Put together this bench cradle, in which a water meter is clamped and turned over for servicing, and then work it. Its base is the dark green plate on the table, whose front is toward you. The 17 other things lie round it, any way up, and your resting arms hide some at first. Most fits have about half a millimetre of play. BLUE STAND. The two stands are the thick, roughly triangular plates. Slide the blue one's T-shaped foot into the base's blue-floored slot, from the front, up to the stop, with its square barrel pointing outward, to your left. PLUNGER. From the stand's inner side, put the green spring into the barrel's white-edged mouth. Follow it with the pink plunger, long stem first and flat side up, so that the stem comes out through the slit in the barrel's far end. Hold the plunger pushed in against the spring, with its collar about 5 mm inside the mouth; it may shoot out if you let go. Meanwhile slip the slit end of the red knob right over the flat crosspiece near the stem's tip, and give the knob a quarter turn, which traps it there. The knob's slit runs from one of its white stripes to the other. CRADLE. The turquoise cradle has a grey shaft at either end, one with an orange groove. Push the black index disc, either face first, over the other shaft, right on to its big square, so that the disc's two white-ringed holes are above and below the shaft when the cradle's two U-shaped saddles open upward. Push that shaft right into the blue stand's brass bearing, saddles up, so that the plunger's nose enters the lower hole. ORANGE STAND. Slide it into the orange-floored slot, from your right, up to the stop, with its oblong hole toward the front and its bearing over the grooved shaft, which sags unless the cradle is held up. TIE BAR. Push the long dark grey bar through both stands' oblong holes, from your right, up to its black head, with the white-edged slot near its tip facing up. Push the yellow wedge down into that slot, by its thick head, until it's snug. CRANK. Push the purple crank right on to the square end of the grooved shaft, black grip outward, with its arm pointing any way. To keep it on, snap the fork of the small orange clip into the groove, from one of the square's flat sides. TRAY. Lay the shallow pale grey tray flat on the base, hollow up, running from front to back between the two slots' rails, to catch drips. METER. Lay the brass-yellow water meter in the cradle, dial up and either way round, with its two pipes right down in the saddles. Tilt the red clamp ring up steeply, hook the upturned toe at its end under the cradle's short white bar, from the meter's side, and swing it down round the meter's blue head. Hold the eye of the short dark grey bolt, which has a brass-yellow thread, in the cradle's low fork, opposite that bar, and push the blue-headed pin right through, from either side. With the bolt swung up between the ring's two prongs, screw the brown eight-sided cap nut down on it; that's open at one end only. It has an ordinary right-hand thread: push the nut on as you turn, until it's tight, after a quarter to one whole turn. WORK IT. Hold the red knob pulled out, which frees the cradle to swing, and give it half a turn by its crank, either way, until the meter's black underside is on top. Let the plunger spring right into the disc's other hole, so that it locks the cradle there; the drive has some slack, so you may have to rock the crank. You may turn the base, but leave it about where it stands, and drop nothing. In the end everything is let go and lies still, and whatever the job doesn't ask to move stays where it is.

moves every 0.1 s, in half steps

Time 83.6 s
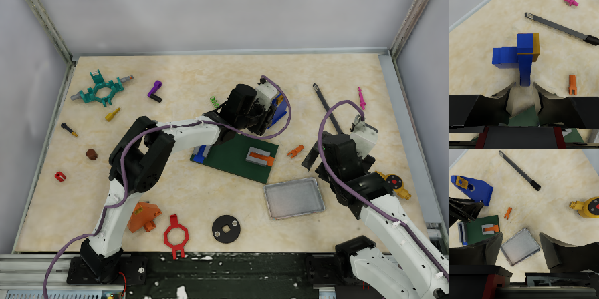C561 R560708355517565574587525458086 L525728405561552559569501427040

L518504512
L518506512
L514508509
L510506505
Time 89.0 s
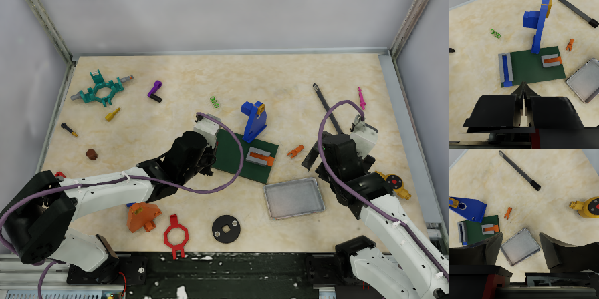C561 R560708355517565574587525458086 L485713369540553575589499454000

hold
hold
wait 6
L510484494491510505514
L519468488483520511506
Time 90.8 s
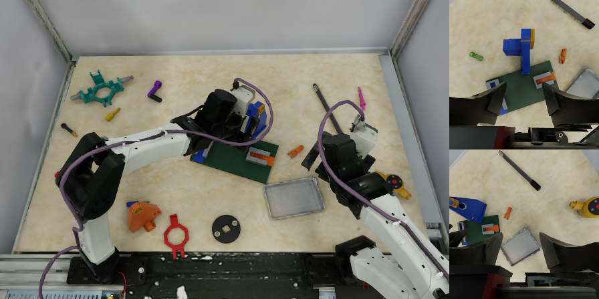C561 R560708355517565574587525458086 L504715386548565559579497439085

L521486511502506493500
L520482512502504493500
L516486509502504493500
L514486509502504493500
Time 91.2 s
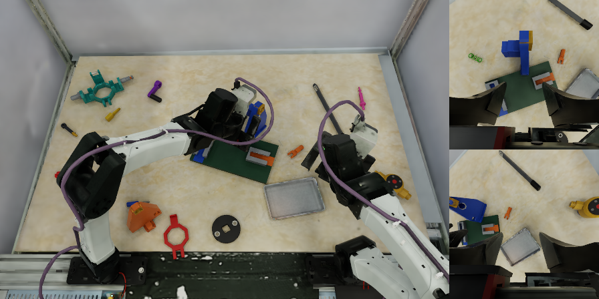C561 R560708355517565574587525458086 L505714386549565558578496438085

L514488509
L509494507
L506498504
hold
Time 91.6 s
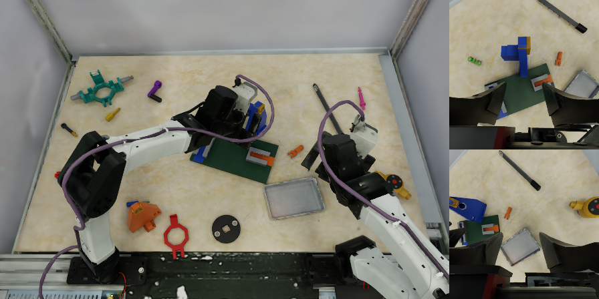C561 R560708355517565574587525458086 L506713387551564558578495437085

hold
hold
hold
hold
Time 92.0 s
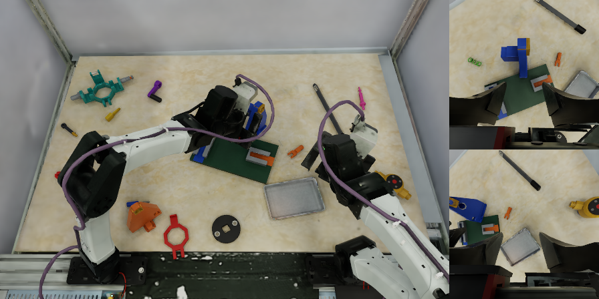C561 R560708355517565574587525458086 L506713387552563558577494437085

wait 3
L497504499
L497504499
hold
L509524512500500500460
L517540521502500499460
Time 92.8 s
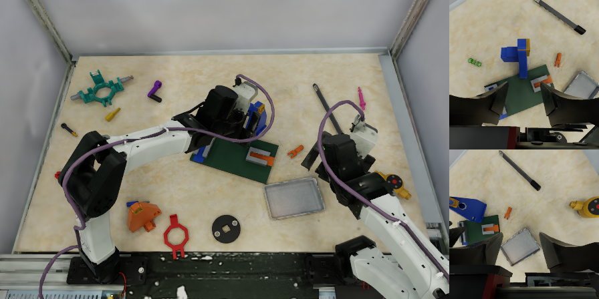C561 R560708355517565574587525458086 L507714388552563558577494437061

L521548526502500499469
L521542526502500499493
L520522524504498499495
L523504526505500496500
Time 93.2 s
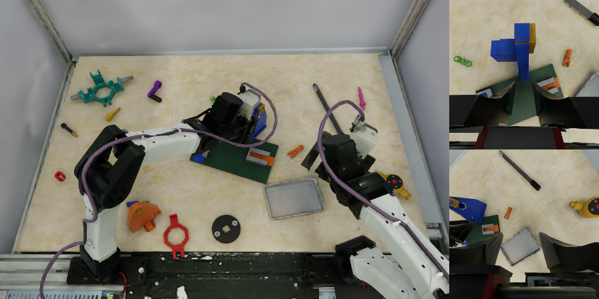C561 R560708355517565574587525458086 L508724389550566556578495437041

L523496526505500496500
L517492521505500496500
L515494518
L513496516
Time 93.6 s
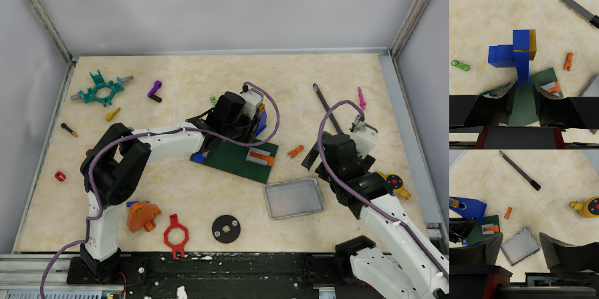C561 R560708355517565574587525458086 L510726391550565557577495437040

L515498518
L515500518
L514498518501498497500
L512492515
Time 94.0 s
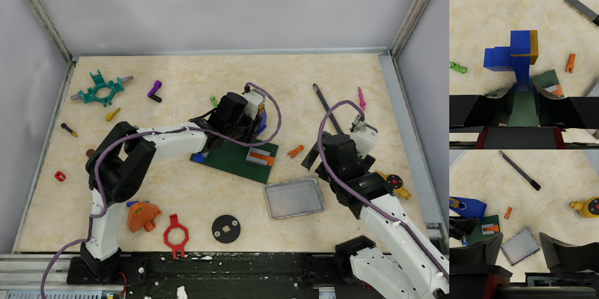C561 R560708355517565574587525458086 L512728393550565557577495437040

L510488513
L505486509
L505488507
L505488507
L505488507
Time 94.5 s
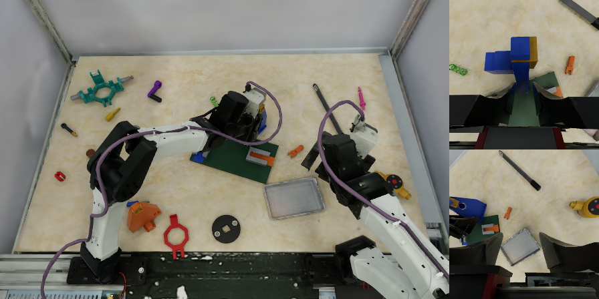C561 R560708355517565574587525458086 L512727394551564557577495437040

L502490506
hold
L497504499
L497504499
L497504497
L497504497
L499504496
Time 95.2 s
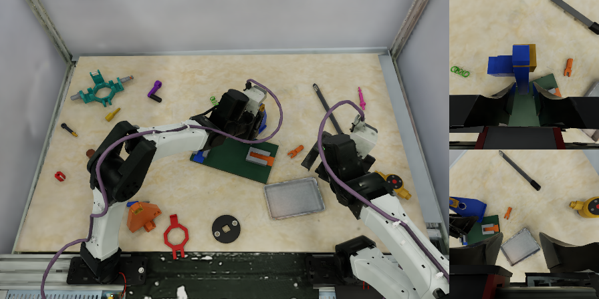C561 R560708355517565574587525458086 L513726394551564558577495437040

L499504498
L499502498498500501460
L499502498500500500460
L500500500500500500472
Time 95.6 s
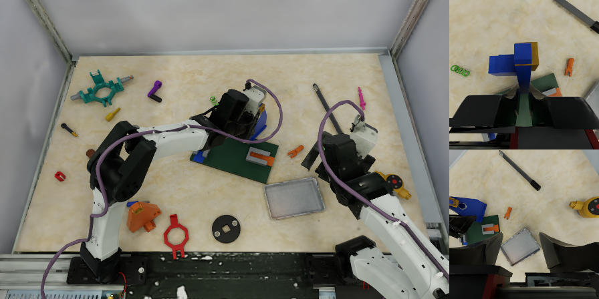C561 R560708355517565574587525458086 L512726394551564558578495437016

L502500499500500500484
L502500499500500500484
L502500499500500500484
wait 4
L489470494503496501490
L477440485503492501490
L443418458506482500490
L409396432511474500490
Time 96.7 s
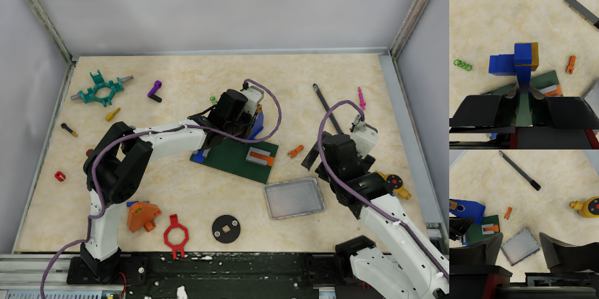C561 R560708355517565574587525458086 L507725391546567558581496441016

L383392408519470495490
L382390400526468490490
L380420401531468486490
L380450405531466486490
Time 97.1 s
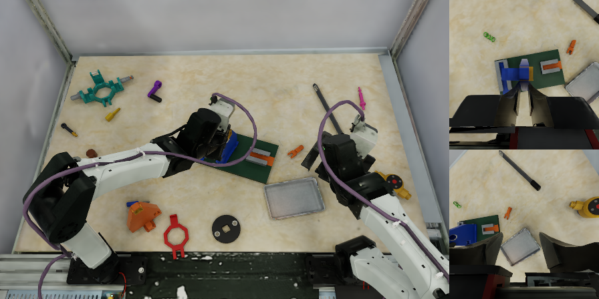C561 R560708355517565574587525458086 L489712374538561569588499452016

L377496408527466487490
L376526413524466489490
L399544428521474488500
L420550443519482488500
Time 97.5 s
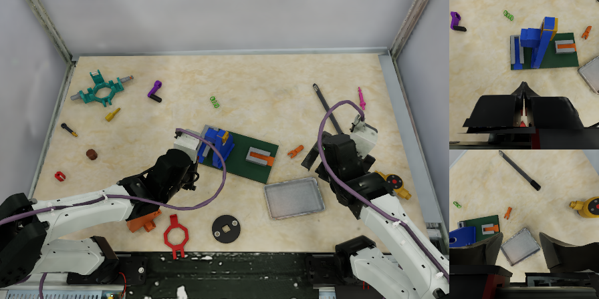C561 R560708355517565574587525458086 L470718359531555578593501463000

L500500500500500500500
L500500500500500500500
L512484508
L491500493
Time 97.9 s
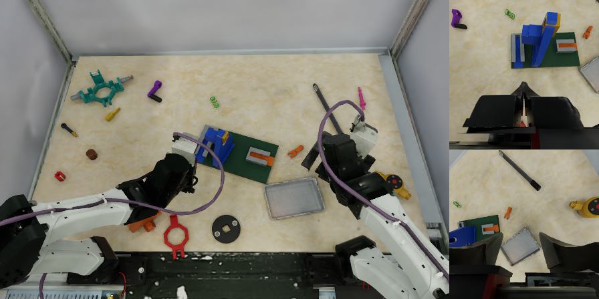C561 R560708355517565574587525458086 L471717359531554579593500464000

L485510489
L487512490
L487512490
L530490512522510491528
